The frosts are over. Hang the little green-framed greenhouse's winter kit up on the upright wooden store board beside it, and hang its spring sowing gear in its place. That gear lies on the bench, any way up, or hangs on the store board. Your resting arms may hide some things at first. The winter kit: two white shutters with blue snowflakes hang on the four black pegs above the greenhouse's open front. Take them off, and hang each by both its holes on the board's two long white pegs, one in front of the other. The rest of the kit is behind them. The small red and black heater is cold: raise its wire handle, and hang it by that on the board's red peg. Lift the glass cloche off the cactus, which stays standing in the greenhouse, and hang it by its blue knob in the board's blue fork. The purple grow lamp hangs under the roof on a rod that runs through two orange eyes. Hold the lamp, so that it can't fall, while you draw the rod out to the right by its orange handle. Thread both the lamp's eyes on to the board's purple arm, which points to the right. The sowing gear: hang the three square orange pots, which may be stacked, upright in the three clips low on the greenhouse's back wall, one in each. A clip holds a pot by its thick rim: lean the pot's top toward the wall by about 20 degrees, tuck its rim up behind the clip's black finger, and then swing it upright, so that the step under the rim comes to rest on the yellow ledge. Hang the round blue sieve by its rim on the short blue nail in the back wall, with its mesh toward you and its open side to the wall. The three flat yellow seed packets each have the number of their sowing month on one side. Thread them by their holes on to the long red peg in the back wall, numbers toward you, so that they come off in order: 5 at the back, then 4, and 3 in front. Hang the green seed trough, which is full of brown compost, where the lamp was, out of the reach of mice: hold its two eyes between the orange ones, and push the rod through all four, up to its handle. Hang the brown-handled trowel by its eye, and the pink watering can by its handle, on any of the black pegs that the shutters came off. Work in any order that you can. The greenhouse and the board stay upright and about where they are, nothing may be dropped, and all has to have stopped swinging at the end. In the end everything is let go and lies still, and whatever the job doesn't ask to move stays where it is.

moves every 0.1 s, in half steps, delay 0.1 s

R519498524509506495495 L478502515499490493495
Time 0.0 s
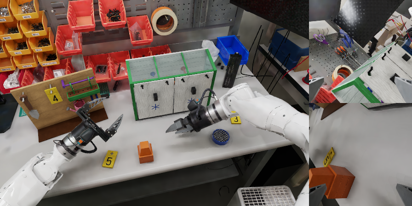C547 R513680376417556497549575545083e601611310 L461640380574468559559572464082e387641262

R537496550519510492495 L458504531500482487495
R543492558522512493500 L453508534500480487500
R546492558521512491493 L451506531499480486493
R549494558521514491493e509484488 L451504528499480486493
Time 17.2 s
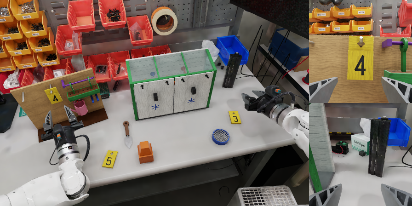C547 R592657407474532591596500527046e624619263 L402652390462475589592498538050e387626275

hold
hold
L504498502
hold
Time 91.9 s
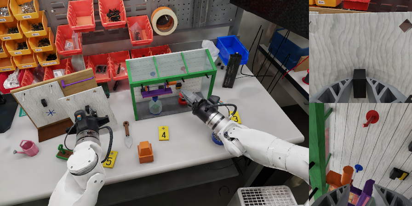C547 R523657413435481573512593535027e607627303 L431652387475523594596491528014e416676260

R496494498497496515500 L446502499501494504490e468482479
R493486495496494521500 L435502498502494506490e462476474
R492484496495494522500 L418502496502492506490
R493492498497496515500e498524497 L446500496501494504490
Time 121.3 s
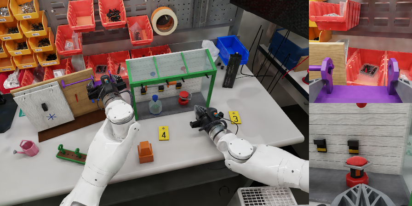C547 R542679412465514593594500535000e614627293 L441644422460515590591500540077e437669295

L485498491
L484500492502500499490
L484500492
L484502492
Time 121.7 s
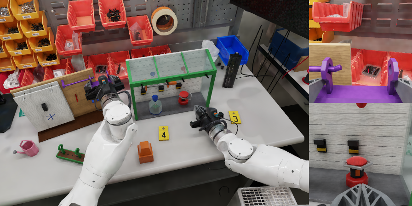C547 R542679412465514593594500535000e614627293 L439643421460515591591499540077e435669293

L484500492500500497490
L484500492
L481498492
L487500493
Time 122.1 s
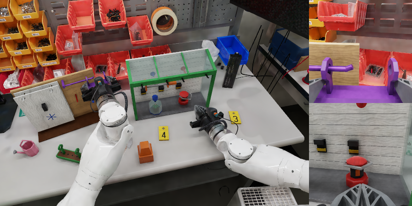C547 R542679412465514593594500535000e614627293 L436643419460515591592498540077e433670292

L488500494500500497490
L487500493
L481498492
L484500492502498499490
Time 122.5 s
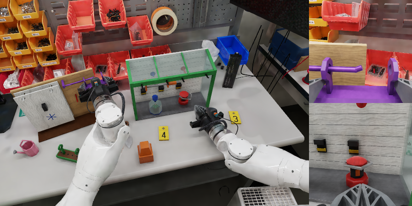C547 R542679412465514593594500535000e614627293 L434643418461515591592497540077e432670291

L484500492
L484500492
L481498492500500497490
L484500492
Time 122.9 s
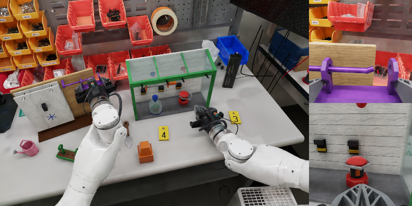C547 R542679412465514593594500535000e614627293 L431643417460515591591496540077e430671289

L484500492
L488500494
L489500493
L491500495
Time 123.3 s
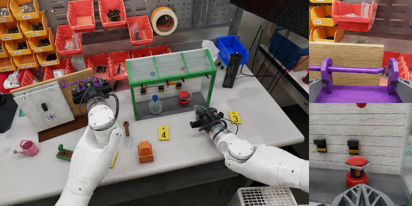C547 R542679412465514593594500535000e614627293 L429643416461515591591496540077e429671288

L491500495
L491500495
L489502496500500503490
L488502494499500506490
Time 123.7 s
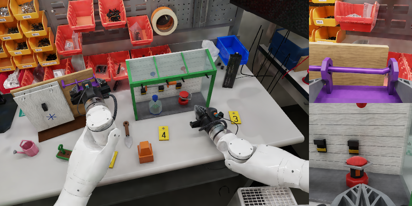C547 R542679412465514593594500535000e614627293 L427643416461515591591496540077e428671287

L487502493498498507490
L489502493
L489502493
L487502493
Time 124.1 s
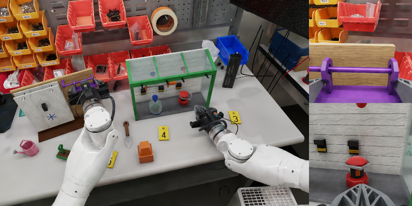C547 R542679412465514593594500535000e614627293 L425643415460515590591499541077e426671286

L484500492e480496490
L483500491e480496490
L487498493
L493500495
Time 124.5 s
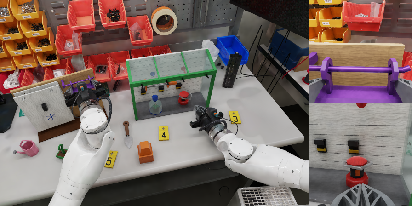C547 R542679412465514593594500535000e614627293 L422644413460515590591500541077e423670285

L496500498
hold
hold
R488508527500504500500
R478514553500508500500 L499502498499502498490
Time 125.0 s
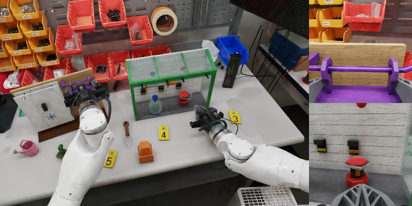C547 R542680413466514593594500535000e613627294 L422643413460515590591500541077e423670284

R474514551500508500500
R480506536 L499500498500500500514
R486500531 L500502500498500501506
R492484522 L508500484498500501506
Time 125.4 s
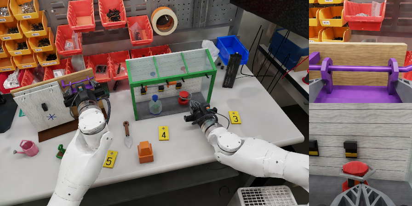C547 R538681422469514594595500531000e608629301 L422644413460515590591499540079e423671284

R494468512 L515496468
R494462512 L526494452
R496462514 L529490444
R491466517 L520494464
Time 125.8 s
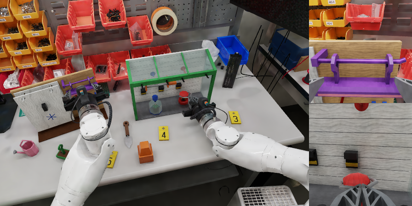C547 R536676425470515594595500531000e607628302 L424643406460516590591501541082e423672281

R486470521 L507498489e486496496
R486476524 Le482490499
R487482523
R488488520
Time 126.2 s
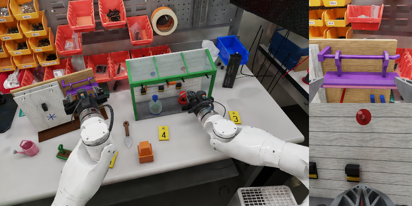C547 R534671428470514594595500531000e605627304 L426642403460516590591500541082e422673280

R489492519
R499500498501500502520
R506506482501500502520
R511514479500500500515
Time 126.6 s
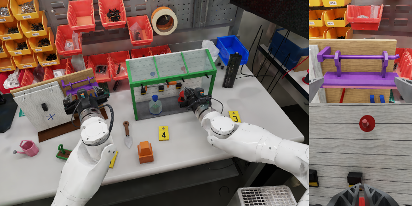C547 R532669430469513594595500531011e604627306 L426642403460516590591500540082e421673280

R509520488500502500540 Le487492500
R503522495501502502540 Le486492501
R500524497498500501540
R503524498498500501521
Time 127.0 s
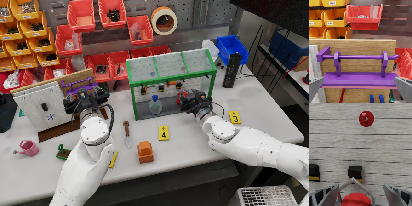C547 R533672428469512594595501531058e604628305 L426642403460516590592500540082e420672280

R503522498498500501509
R502524496
R502518499
R502510499
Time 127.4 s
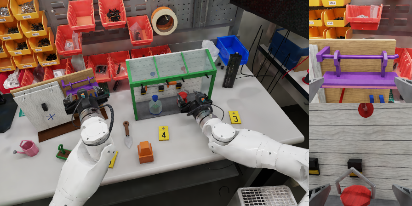C547 R533675428469513594595502531073e604629305 L426642403460516590592500540082e420672280

R502506499
R502506499
R502506499
R502506499
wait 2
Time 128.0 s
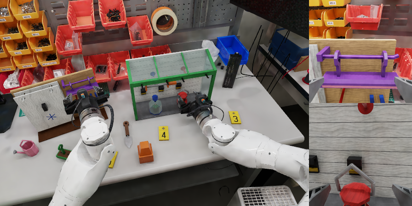C547 R533676428469513594595502531073e604629305 L426642403460516590592500540082e420671280

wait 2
R494500505506508501500
R490502510508516501500
R481508508506516501500
R483506508506514501500
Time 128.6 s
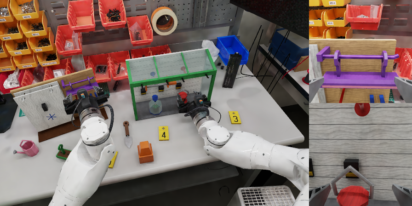C547 R533676429476509597597501524073e601631308 L426642403460516590592500540082e420671280

R487504506506510501500
R488504507506510501500
R489504509506514501500
R488504507504512499500
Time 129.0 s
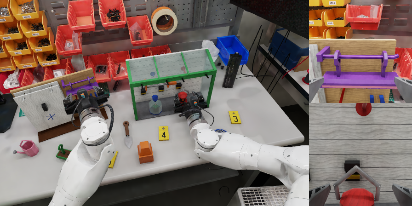C547 R531676431485505599599500515073e596634311 L426642403460516590592500540082e420671280

R488502501
hold
R503500500501500502460
R501500502501500502460
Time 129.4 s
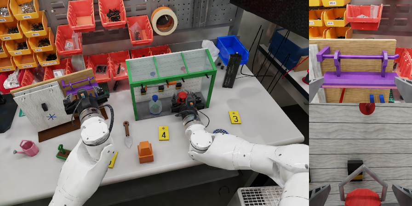C547 R529677431488503599599500512066e592636313 L426642403460516590592500540082e420671280

R501500502500500500460
R501500502500500500460
R502500499500500500460
R502500499500500500460
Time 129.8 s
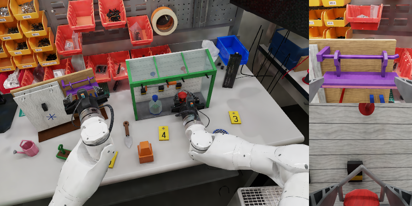C547 R529677431488503599599500512054e592636313 L426642403460516590592500540082e419671279

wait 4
R498500501494500499490 L476500483
R500500503489500499490 L451500467
R500500503489500499490 L441498460
R498500501489498499490 L442496459
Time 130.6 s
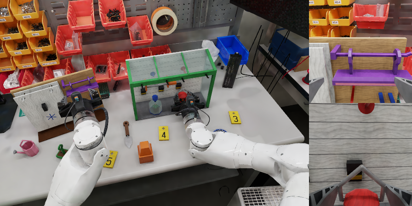C547 R529677432488507599599500512054e593634313 L420643399460516590592500540082e415671275

R498500501486498498490 L438498457
R500500500486500498490 L439496459
R500500500488500497490 L441496460
R498500501488498497490 L439496459e457474432
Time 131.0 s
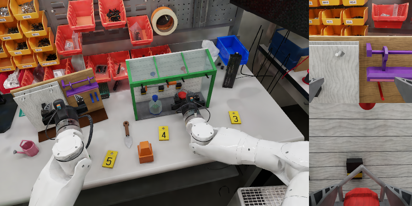C547 R529677432488515598599500512054e594632313 L409643391461516590592500540082e408669263

R500500503489498499490 L441496460e461474434
R500494497490500500490 L442496459
R501490494492500499490 L440498456
R501486494494500499490 L441496457
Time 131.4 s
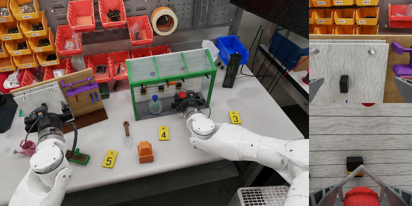C547 R529677432487523597599499513054e596629313 L398643383461516591592500540082e401665251

R503486478 L441494460
R505488461 L439496459
R504492456 L439496459
R501492446 L465496474
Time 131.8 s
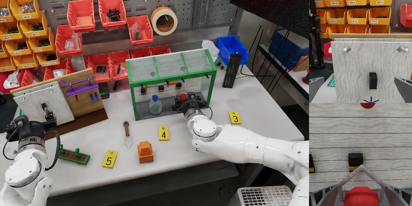C547 R530676426488525596599499513054e599628310 L386643376461516591592500540082e399662239

R495488432 L487496490
R494492454
R469488471500496500490
R449484474
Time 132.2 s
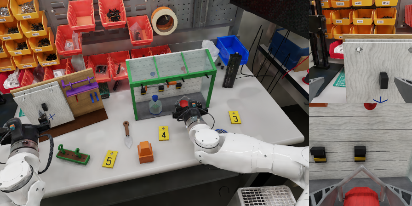C547 R529675416488525596599499513054e602627307 L383643374460516590591500540082e399661235

R426478467500494500490
R447482478
R448482480502496499490
R440482476502496499490
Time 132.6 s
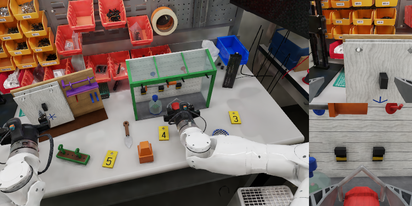C547 R520673411486525596599499515054e599628310 L383643374460516590592500540082e400661235

R418478468500492500490
R447482481
R446484484500494500490
R438484480
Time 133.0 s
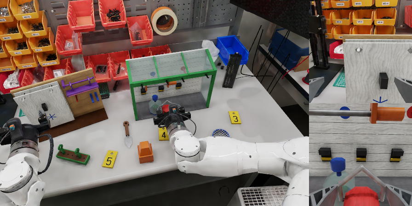C547 R509671406484526595598498518054e594628314 L383643374460516590592500540082e400661235

R421480474503494500490
R442486482501494502490
R445488485500494500490
R436490484499494498490
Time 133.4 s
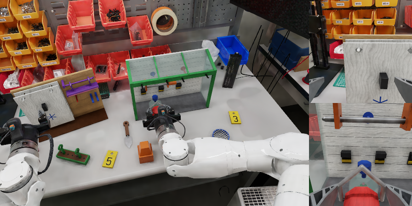C547 R498669402481525595598498520054e587629318 L383643374460516590592500540082e400661235

R420486479500492500490
R446488487
R446490489
R439490490500496500490
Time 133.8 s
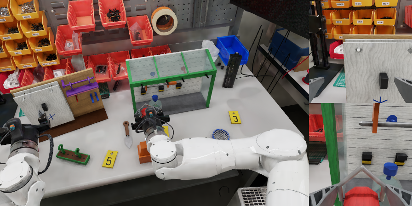C547 R487667399478526594597498523054e579629322 L383643374460516590592500540082e400661235

R418490483500492500490
R447492491
R445494492500494500490
R437494494
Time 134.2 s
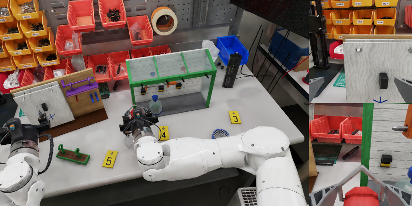C547 R475666397475526593596497526054e570630325 L383643374460516590592500540082e400661235

R419492490498492501490
R444492493498494501490
R446494496500496500490
R436494500500494500490
